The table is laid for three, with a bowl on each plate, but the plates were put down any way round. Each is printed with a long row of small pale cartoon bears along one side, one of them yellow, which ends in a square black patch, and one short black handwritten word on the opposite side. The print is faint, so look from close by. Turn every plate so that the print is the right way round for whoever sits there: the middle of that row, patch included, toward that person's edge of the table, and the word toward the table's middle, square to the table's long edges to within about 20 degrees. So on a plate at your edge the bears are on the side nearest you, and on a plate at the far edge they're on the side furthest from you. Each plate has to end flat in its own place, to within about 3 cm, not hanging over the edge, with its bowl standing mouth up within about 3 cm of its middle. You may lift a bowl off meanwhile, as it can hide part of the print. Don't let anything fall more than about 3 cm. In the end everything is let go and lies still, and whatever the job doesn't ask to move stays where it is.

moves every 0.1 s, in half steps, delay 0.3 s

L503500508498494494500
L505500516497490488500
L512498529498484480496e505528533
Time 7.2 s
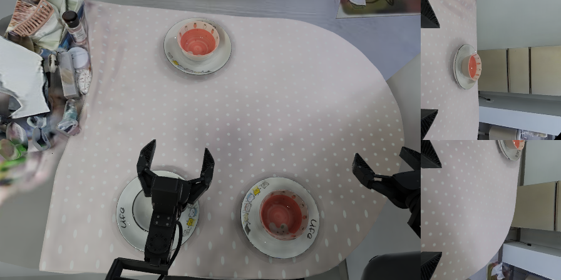C570 R613675311489558581599497516108e646661191 L502674313514525596599500485108e484652167

L513500537496476476500e509536543
L521508542494478473490
L522508546494478471492
L518512546494476471486e540540555
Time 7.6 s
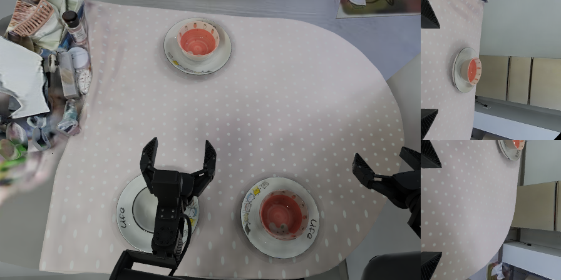C570 R613675311489558581599497516108e646661191 L503675318505527596599487498106e488657172

L520514546496474472490e532534557
L522518548496476472484
L526520548494476469488
L522520548494476471482e525526564
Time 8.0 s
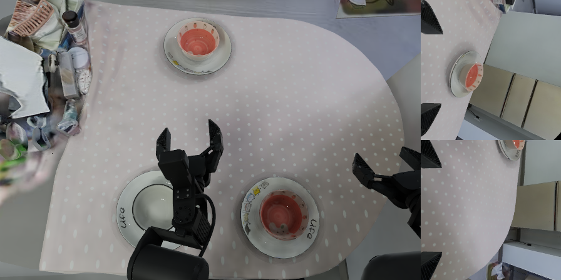C570 R613675311489558581599497516108e646661191 L506678326494531595593468517092e496664182

L524520548496476472487e501524568
L524524548494478473481
L526526548494478473487
L522526550496476472482e500514578
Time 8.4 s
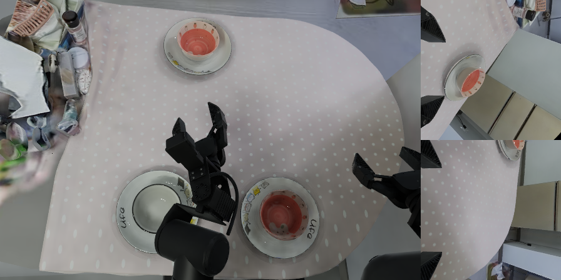C570 R613675311489558581599497516108e646661191 L510682335484538591579450535073e503669194

L524528550494476473487e495512582
L522528550494478475484
L524526550496478474489
L522530548494476471487e501498586
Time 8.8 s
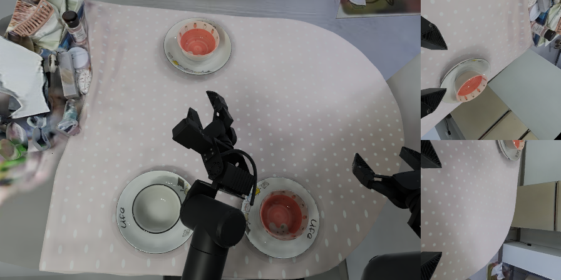C570 R613675311489558581599497516108e646661191 L513689344476546585560438550054e504672208

L522528548494476473491e497494592
L520524550496478476490
L518526548494478475494
L516526545494476473500e503476593
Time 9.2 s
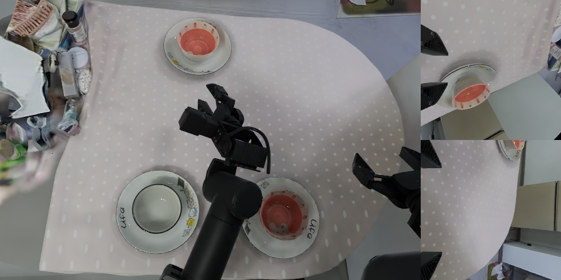C570 R613675311489558581599497516108e646661191 L517695353472555578536430562038e505672225

L516522547496476474500e500470594
L512520545496476476500
L511518543494478477500
L510506529497486486500
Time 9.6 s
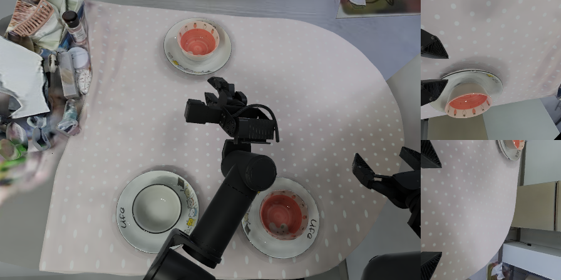C570 R613675311489558581599497516108e646661191 L520702362471565571510429569033e506668241

L504502526499488488500
L506512523497486486500e500470550
L504506524499486488500
L500498520500492494500
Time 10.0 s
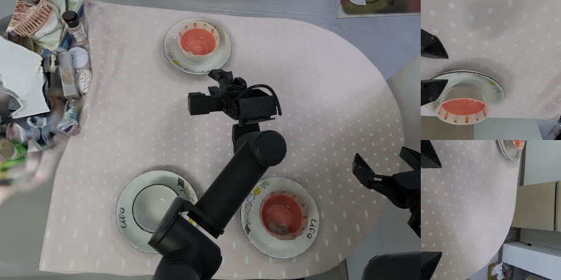C570 R613675311489558581599497516108e646661191 L522706367472571564491431572033e508662255

L501500514499492492500
L503504512497492490500
L501500516499492492500
L501502516499490492500
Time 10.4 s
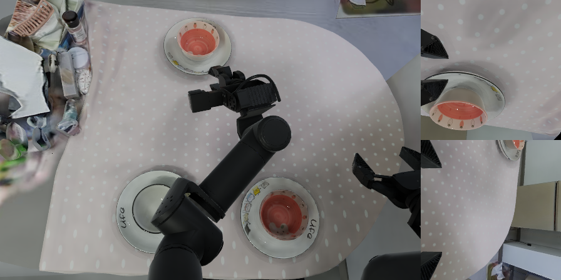C570 R613675311489558581599497516108e646661191 L522708371473575561479434572033e508658262

L501502516499490490500
L501496514500494494500
L500498506
hold
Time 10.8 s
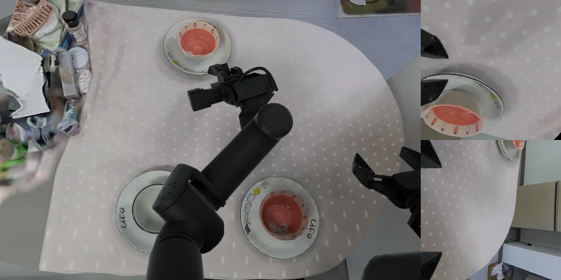C570 R613675311489558581599497516108e646661191 L522710373475578558470437572033e509654266

hold
hold
L497518516
L494532530
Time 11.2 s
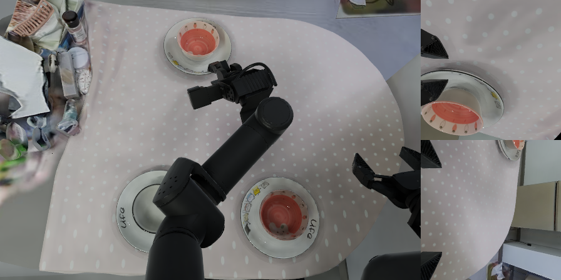C570 R613675311489558581599497516108e646661191 L522709374475578557468437571033e509651269

L489524531
L490516527502500502485
L490516521502502502485
L491512515500502502488
L495508508500500502478
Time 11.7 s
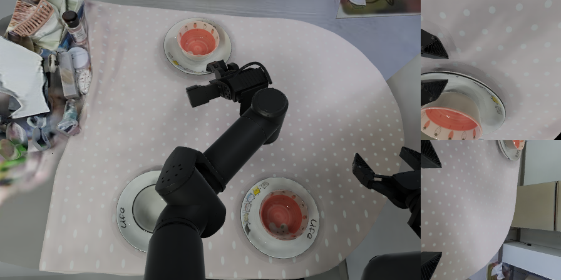C570 R613675311489558581599497516108e646661191 L521716379475578557468438571030e509647273

L497500510502500502481
L498500506500500500488
L498502500
L500486498
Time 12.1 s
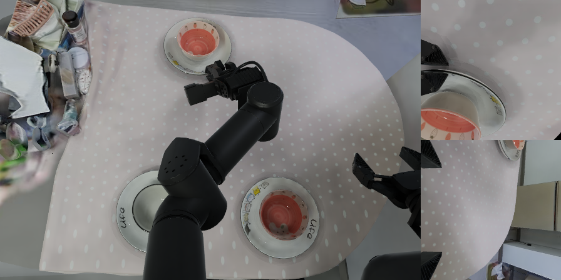C570 R613675311489558581599497516108e646661191 L520718381475577558469437571005e509644275

L500472498
L500476504
L499480512506502502496
L499482514506502502496e493490507
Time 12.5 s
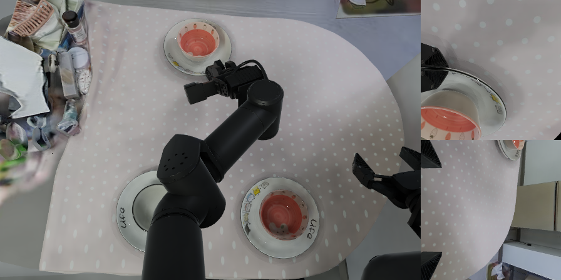C570 R613675311489558581599497516108e646661191 L520717380475579556468439572005e509644276

L499484512e493490507
L497482514
L497482514
L502492506
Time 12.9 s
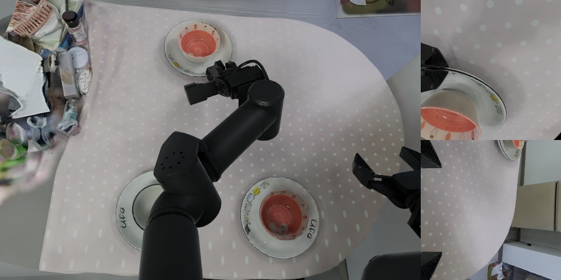C570 R613675311489558581599497516108e646661191 L521717379475579556468439572005e507644276

L500494504
L498496502
hold
hold
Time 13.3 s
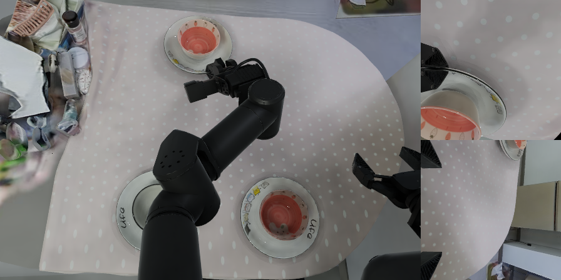C570 R613675311489558581599497516108e646661191 L520715381475578558469437571005e507643276

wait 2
L495500492500506500496
L487500481500514500496
L475506464500526500496
L470508451498536500496
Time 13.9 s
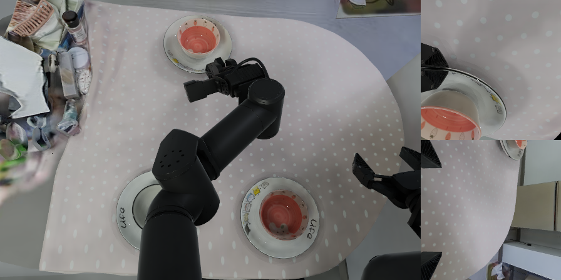C570 R613675311489558581599497516108e646661191 L520714381476577559470437571005e502644275

L468508449498540502496
L470506451500538500496
L469504455500538500496
L465504457498536500496
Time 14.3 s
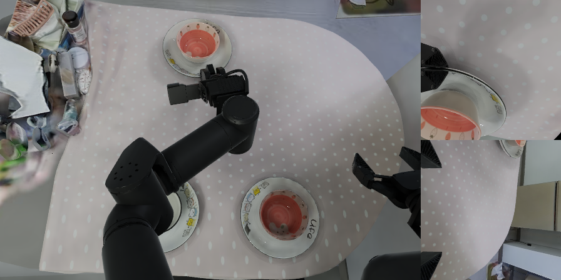C570 R613675311489558581599497516108e646661191 L514714374489578562487437576005e481646269

L463502461500536500496
L465502463500536500496
L463500467500536500496
L462498473500536500496
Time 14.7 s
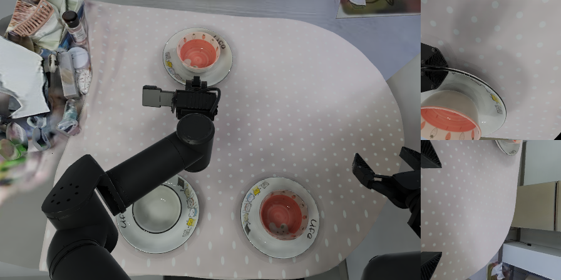C570 R613675311489558581599497516108e646661191 L509715365507577563509437577005e460643260

L462496475500536500496
L460496479500534500496
L459498483500534500496e473476482
L461500483498534500496e483482489
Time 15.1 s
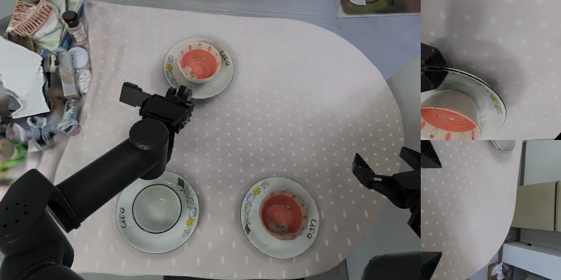C570 R613675311489558581599497516108e646661191 L503715358524578558530437571005e448636252

L463498487500534498496
L461496489500534500496
L464494493500534500496
L468494493500534500496
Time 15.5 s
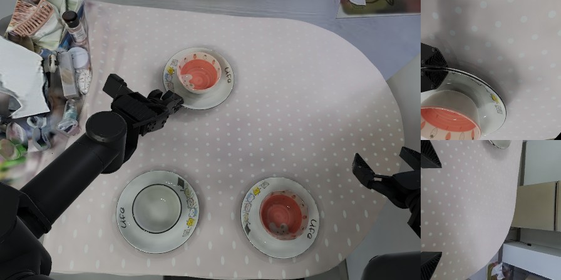C570 R613675311489558581599497516108e646661191 L497715353539578549548437561005e443631251

L474494496500534498496
L476494498500534498496
L478502500500532498496
L482506503500532498496
